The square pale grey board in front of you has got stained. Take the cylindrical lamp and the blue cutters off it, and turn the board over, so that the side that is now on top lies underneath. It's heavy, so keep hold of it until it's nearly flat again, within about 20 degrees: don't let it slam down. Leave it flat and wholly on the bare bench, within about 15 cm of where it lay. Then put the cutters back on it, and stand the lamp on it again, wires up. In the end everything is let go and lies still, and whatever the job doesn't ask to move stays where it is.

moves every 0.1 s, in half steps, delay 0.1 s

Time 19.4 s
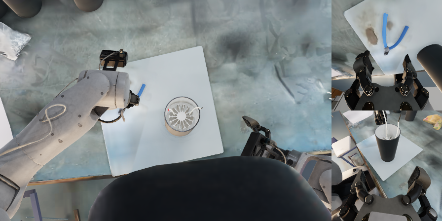C581 R534723265419542541545500589122e617669173 L469745292500600509599501487075e410674233

R455498523 L493520484498514501490
R456498525 L487520487499512503484e480482504
R445504531 L487524487501516502486e478480505
R455500523 L482518491501510504492
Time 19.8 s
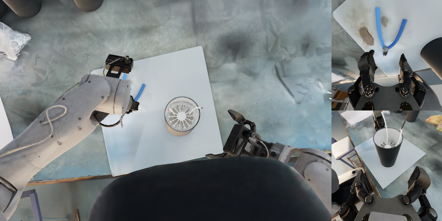C581 R526724269419542541545500589122e613676177 L468748289501600509597501478058e409673232

R457500524 L487518494501504502493
R452508526 L492520496500504500494
R463502521 L492518494e492488507
R468502519 L492516496e491484511
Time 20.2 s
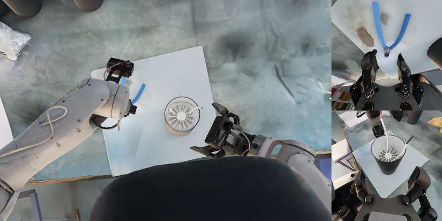C581 R517725274418541541545500590122e608683183 L468752288502600508597500475052e407672232

R470510518 L488512502
R468506517 L488514502
R480504511 L492508501
R484502509 L496508499500500500495
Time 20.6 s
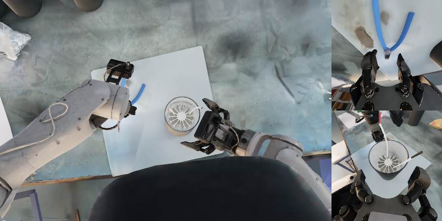C581 R512726276418541541545500590122e604687185 L467754288501600509597501475051e407671233

R484504509 L499508498500502500495
R484504509 L499508498e497490509
R488502508 L499506498e497490509
R489502506 L492504502
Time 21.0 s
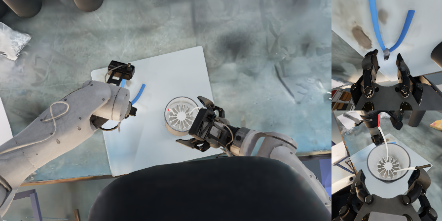C581 R509727278418541541545500590122e602689187 L468755288501600508597501474047e407671234

R489502506 L490506501
R489504506 L492506501
R490504508 L494506500
R493502504500500500460 L496504499498500501460
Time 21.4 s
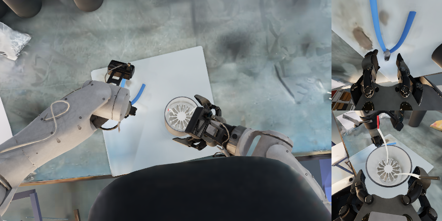C581 R507728279418541541545500590116e601690188 L467756288501600509597501475040e407670234

R497500503500500500460 L497504499500500500460
R498500501500500500460 L499502498500500500467
R499502498500500500460 L499500498500500500485
R499502498500500500460 L499500498500500500485
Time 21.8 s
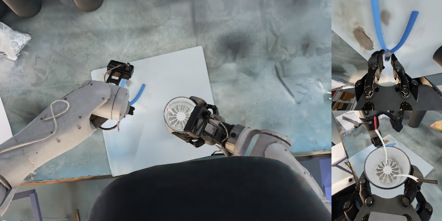C581 R507728279418541541545499589098e600690188 L467756288501600508597501475016e407670234

R499502498500500500460 L499500498500500500485
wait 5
R502480499 L494478500
R506458498 L492456501
R530454496 L465460503
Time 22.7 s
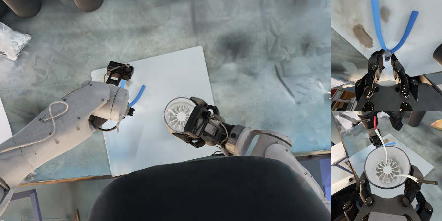C581 R509725278419542540545500590098e603688187 L465751287501600508597501474016e404668233

R554462497 L440476503
R559480495 L432488499
R559484493 L436494498
R563486494 L432498497
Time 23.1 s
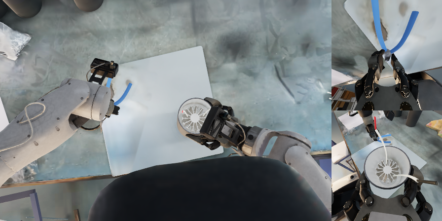C581 R519722277418541541545500590098e608683184 L454749287501600508597501474016e397664229

R570492494 L423500498
R569492492 L425500497
R571494492 L425500497
R572494494 L425500495
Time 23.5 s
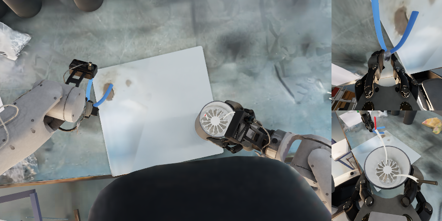C581 R533722275418541541544500590098e615676180 L440749286501600508597501474016e391660223

R572494494 L423500498
R569494492 L423502496
R569494492e540448500 L423500498
R570494494e544442505 L423500496
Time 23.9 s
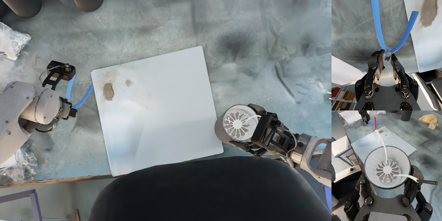C581 R547722273418541541545500589098e620668177 L425749285501600508597501474016e386655218

R567496493 L425500497
R557496494 L434502496
R541494497e524462509 L451500499
R527504500e528466520 L468510500
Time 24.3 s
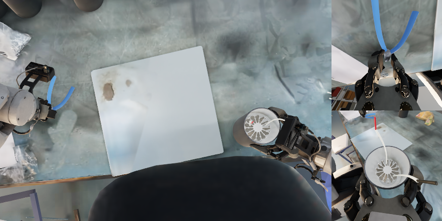C581 R560722271419541541545500589098e625660178 L412749284501600508597501474016e383652214

R516512499 L477520501
R513514500 L480522498
R508508504 L487518498
R506502504e518482524 L494514500
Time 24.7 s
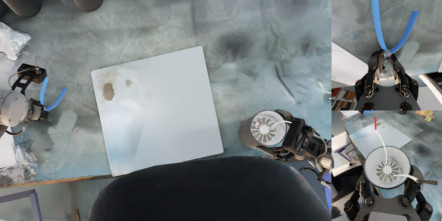C581 R563726271419542541545500589098e628656181 L407753284500600508597502475016e383652214

R502496506e521476525 L501510502
R498500501 L505510503
R494502502 L509514503
R496502506 L509516501
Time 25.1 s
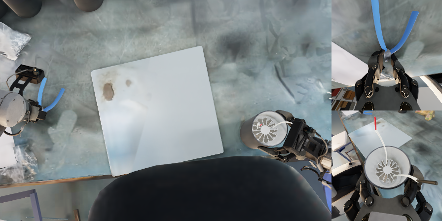C581 R563729270419542540545500589098e630655183 L406755284500600508597502475016e383653214

R497500509e507496516 L511516501
R497498509e510494518 L511512501
R498498507 L511508503
R502498506 L509504503
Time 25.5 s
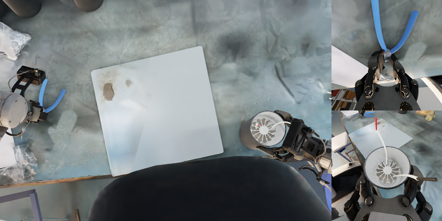C581 R563729270418541540544500590098e631655185 L406756284500600508597502475016e383653214

R502500506 L509502503
R502500506 L509502503
R502500506 L509502503
R502500506 L509502503
R504500505 L507502502
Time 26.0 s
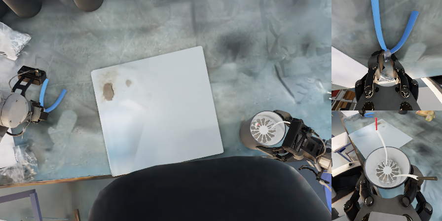C581 R562729270418540540544500590098e631655185 L407756284500600508597502475016e384654214

R504500505 L504502501
R504500505
R504500505
R504500505
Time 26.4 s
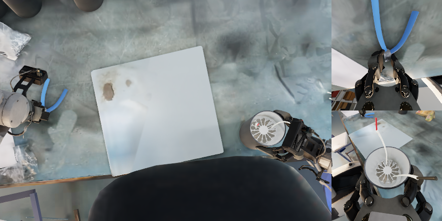C581 R562729270418540540544500590098e631654185 L407757284501600508597501475016e384654214

R504500505
R503500503
R501500504499500498524 L500500500500500500533
R501500504499500498524 L500500500500500500533
R501498502500500500520 L500500500500500500526
R498494501501500502505 L500500500500500500508
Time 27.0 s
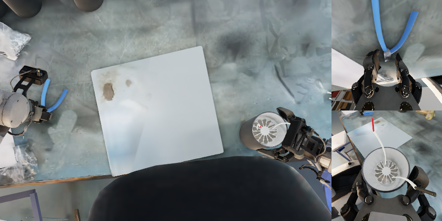C581 R563729271419542541545500589120e631654185 L407757284501600508597501475047e384654214

R496494501
R496496499
R495496497
R495496497
R520492485 L500476500
R548486472 L500452500
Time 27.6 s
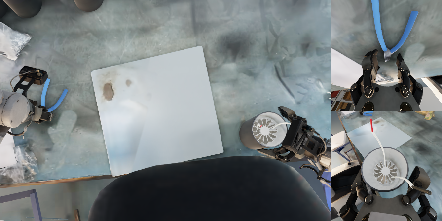C581 R565728271418541541545499590120e631653184 L409756284502600508597501474048e383653214

R558490466 L490442503
R558490464 L491448497506506504500
R560488464e505458484 L496452489510512505500
R558488466e507458489 L497456484511514503500
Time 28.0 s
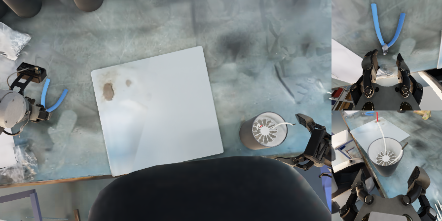C581 R577725265418540542545499589120e632648181 L410745284501599512595503469048e381648211

R558490485503494497495 L499472477514518504500
R561486507509488495495 L502484474518522505500
R547488516509490495500 L503494472512518505500
R521492539508488493490 L500498473510516505500
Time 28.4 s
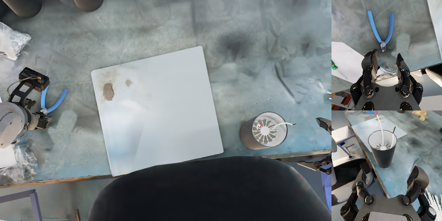C581 R589723264418541539540493591116e634643185 L411742280502597523590508457048e377642204

R501492561513484494491e525488578 L503498478512518505500
R495488575516480493494e525482597 L501498472512520505500
R494496540509486495500 L498498480507512502500
R495496544509488495490 L495500478505510503500
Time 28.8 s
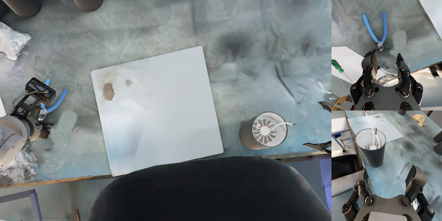C581 R590723277416542535530482594106e638640201 L413742277504595531583514446048e376637200

R495498556511486494490 L500498481512516505500
R494490573514480491494 L504500473512518505500
R495496542508486493500 L500502479507510502500
R494500540508486491490 L496500480508510504500
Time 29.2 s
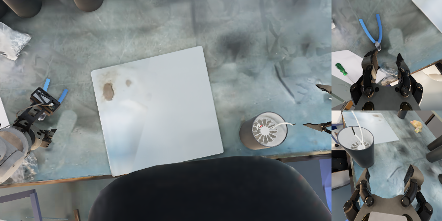C581 R591721289416543532520472594097e637634220 L416742274507592539577520439048e375634197

R494500552511484494490 L498498480512516505500
R493500563511478490494 L501500472512520505500
R494508533504486492500 L496500480506510504500
R489506537508486493492 L498500480508512504500
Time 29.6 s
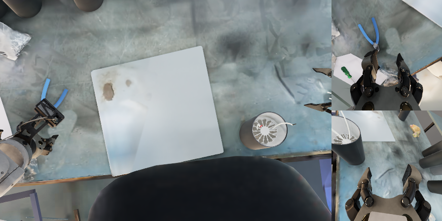C581 R590721299415545527510464593090e633629235 L417742271509589544570526433048e375631195

R488504552514482491492 L503498478516520503500
R484500556514482491494 L501502472512516505500
R477506552516480491493 L503502470513520506496
R469510554519476487494 L507498470519526506500
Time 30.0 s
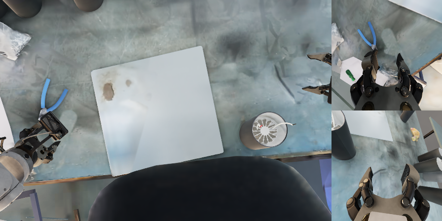C581 R589721310415548523497452588080e626630247 L420741268515584553558536427047e375629193

R458512552521472487492 L506502460521528506500
R454514545521472487495e445512562 L508502460520530504500
R450520535521472487494e446508555 L506504460518528505500
R445524526520472485500 L503504463519528506500
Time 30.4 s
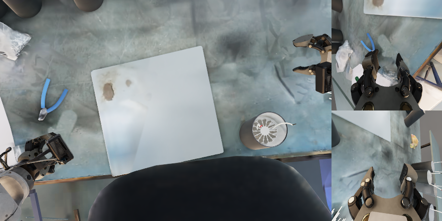C581 R580724322417554514472438573072e617633258 L424741261528573562538551423045e375627191

R442526517521472487495 L505504463520528508500
R439524513521474487500 L505502463520528508500
R435524508521474487500 L507502462519528506500
R430524504522472489500 L505504465521528506500
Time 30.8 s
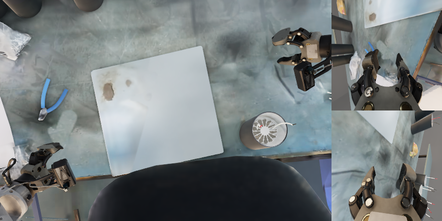C581 R569729326421560509453430554068e608633265 L427741255539564566518565426045e375627191

R430524504522474489500 L508504466521530506500
R430526499521474487500e449490531 L516504465518530505500
R432526497521472487500e443490533 L517504467520528504495
R430526499520472485500 L517504467520528504495
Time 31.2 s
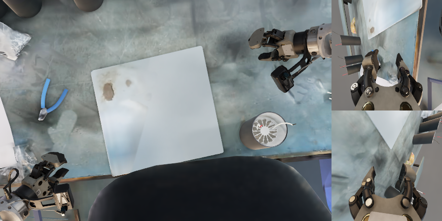C581 R558733328425565507440428534068e601633270 L430741250550556566502575434043e375629190

R432528499520474485495 L516504465520530504500
R430526499521474487495 L515502468520530504500
R432526499521472487500 L515504468520530504500
R432528499521472487500 L515502470522530503500
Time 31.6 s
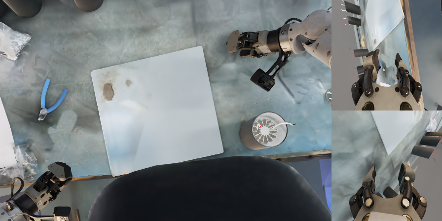C581 R545738330431572505429430509064e590632274 L434741243563548561486584448040e375632191

R434530498520474485500 L515502468522528503500
R436528498520474485500 L515502470520528504500
R458518495512484492500 L509504482511516503500
R468518493508488493500 L505502488509512503500e503508489
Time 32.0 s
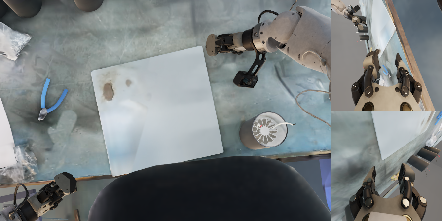C581 R533742331436576506424437487064e580632277 L437741237573542554476590463040e376635191

R472522497510486491500 L508500485511516503500e503508489
R465522495510486492500e455506504 L508500485511514501500
R472518497508490493500e461506504 L506500487509512501500
R485522492503494495500 L505498490509510501500
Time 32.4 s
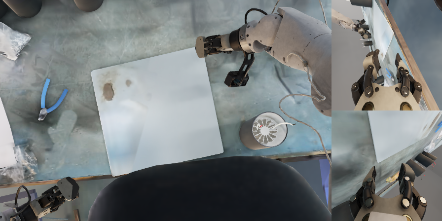C581 R526745332439579507422442476064e574634278 L440741234579539548470592474040e376637189

R492522494 L504498492509510501500
R498522494 L504500494509508501500
R496518493 L503500497506506500500
R496514493499498498500 L505498496506506500500
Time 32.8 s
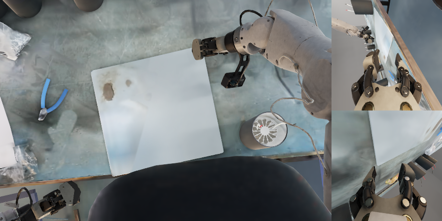C581 R526748332440579507422443475064e572636278 L440741232581538545468593479040e376638189

R496514495 L504498494506506500500
R497516497 L503498497506506500500
R498514494 L501500497504504501500
R498508492
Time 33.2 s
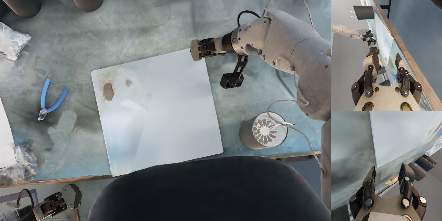C581 R525750332440580506422443474064e571638278 L441741231583536543467593485040e376639189

R500504494
R501504496 L499498503
R501504496e490498501 L499498503
R501504496e490498501 L501498502
R502506493
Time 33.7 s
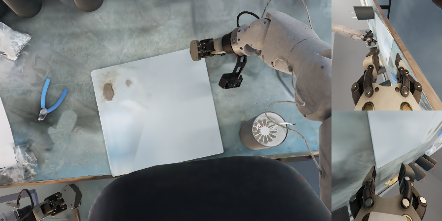C581 R525751332440580506422443474064e570638278 L441741231583536543467593485040e376639189

R503504495
R503502495
R503502497
R503502497
R503502497
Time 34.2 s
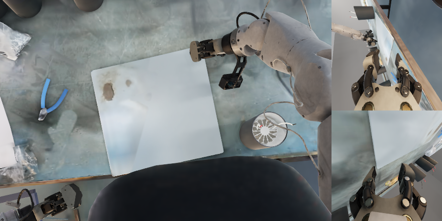C581 R525750332440580506422443474064e569638278 L442741231583536543467593485040e376639189

R503504497
R503504497
R503504495
R503504495
R503504495
R503504495
R503504495
R503508495
R501514497
R501514496
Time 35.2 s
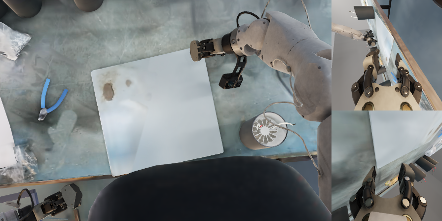C581 R524751333440579507422443474064e568639278 L442741231583536543467593485040e376639189

R502514493
R504514492
R504512494
R502510493
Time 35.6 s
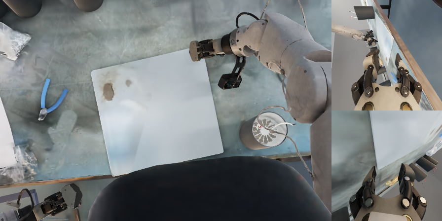C581 R524752332440580507422444474064e566639278 L442741231583536543467593485040e376639189

R503508495
R503508497
R501506497
R502506499
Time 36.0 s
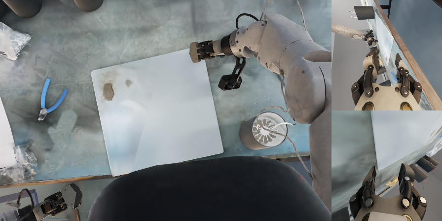C581 R525753332440580507421444474063e565639278 L442741231583536543467593485040e376639189

R502504499
R502504499
R500504500
R500504500
R500504500
R500504500
R500504500
R500504500
R500504500
R494502496500500500500
R488500495
R485500494
R500500500
R500500500
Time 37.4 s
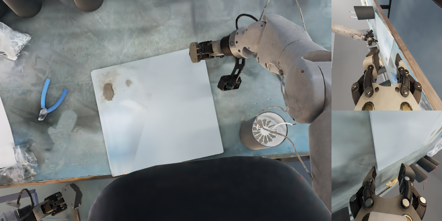C581 R524753331440580507421444474063e565639278 L442741231583536543467593485040e376639189

hold
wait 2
R494500500
R489500497
R484498497
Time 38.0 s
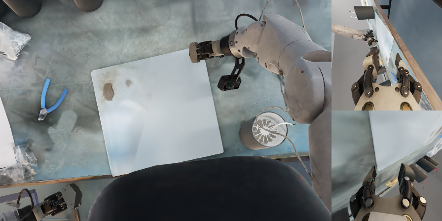C581 R523753332441580507421444474063e565639278 L442741231583536543467593485040e376639189

R483498493
R481498494
R481498494
R479498492
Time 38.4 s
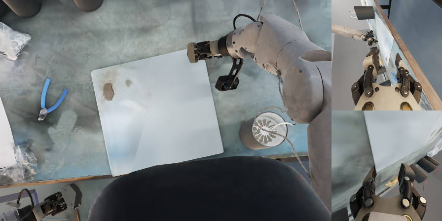C581 R523753331441581508421445475063e564639278 L442741231583536543467593485040e376639189

R479498494
R479498494
R481498494
R481498494
R481498494
R481498494
R481498494
R481498494
R481498494
R481498494
R481498494
R481498494
R481498494
R475498493
R470496493
R466496492
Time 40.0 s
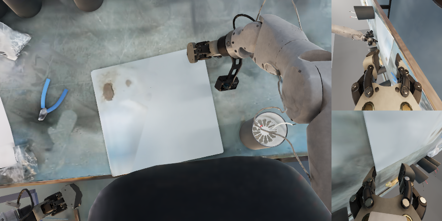C581 R522753332442581508420446475064e564638278 L441741231583536543467593485040e376639189

R468496492497498505500
R472496490498498507500
R474496490498498507500
R500500500500500500500
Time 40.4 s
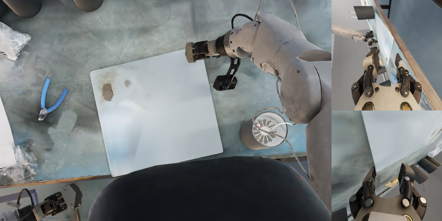C581 R522753332442581508420445475064e563638278 L441741231583536543467593485040e376639189

R500500500
hold
hold
R491498497499498503500
R486498496
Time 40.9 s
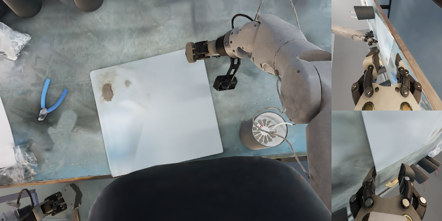C581 R522753332442581507420446475064e563638278 L441741231583536543467593485040e376639189

R482498495499498504500
R477496493
R472496492500498506500
R468496492500496506500
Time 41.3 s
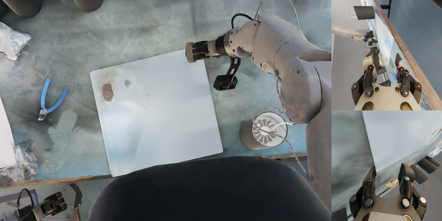C581 R522753332442581507420445475064e563639278 L441741231583536543467593485040e376639189

R468496492498496507500
R472496490498496507500
R475496489499498504500
R475496489
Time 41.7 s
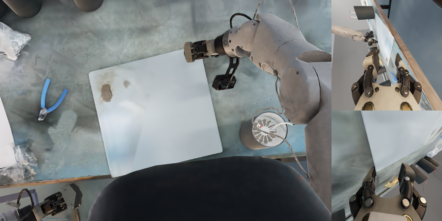C581 R521752332441581507421445475065e563639277 L441741231583536543467593485040e376639189

R475496489
R478496490497496505500
R480496490497496505500
R480496490
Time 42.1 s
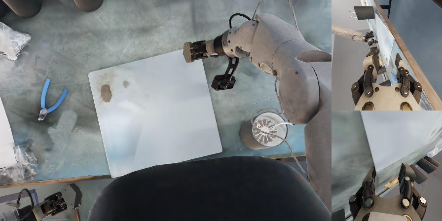C581 R520752332442581507421445475065e563639277 L441741231583536543467593485040e376639189

R480496490
R480496490
R480496490
R480496490
R480496490
R480496490
R480496490
R480496490
R474496492
R470496491
R465496490
R463496491
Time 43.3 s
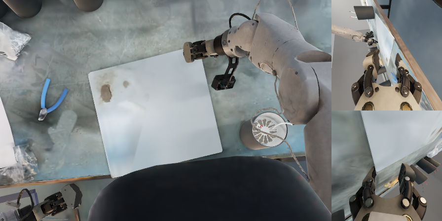C581 R519752332442581507421445475065e563639277 L441741231583536543467593485040e376639189

R472496490
R500500500500500500500
R500500500
hold
hold
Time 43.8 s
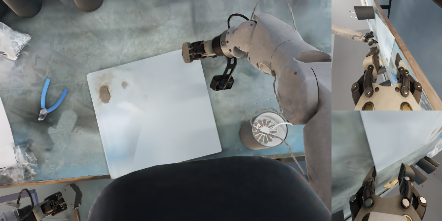C581 R519753331442581507421445475064e562639277 L441741231583536543467593485040e376639189

hold
R491498497
R486498496499498503500
R482498495
R477496495
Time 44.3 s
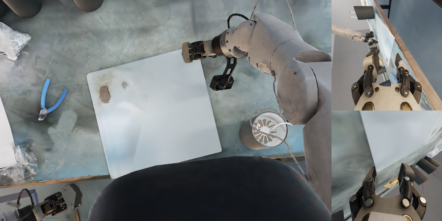C581 R519753331442581506420445475064e562639277 L441741231583536543467593485040e376639189

R472496492500498506500
R470496491500498506500
R469496489500498506500
R474496490
